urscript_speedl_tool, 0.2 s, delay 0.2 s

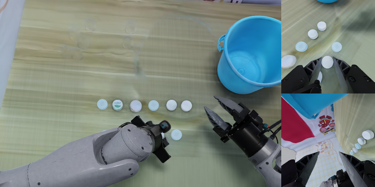R 190 707 178, -69 5 72, -23 93 -28, 53. L 60 839 117, 37 89 28, 61 0 -79, 31. Camera 862, 1 96 28, 100 -1 0

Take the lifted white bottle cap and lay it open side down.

speedl(in_tool([0.000, 0.000, 0.000, 0.00, 0.00, 0.00]), a=5) # right
rq_move(78) # right
speedl(in_tool([-0.005, -0.008, 0.013, 0.01, -0.01, 0.01]), a=5) # left
rq_move(78) # left
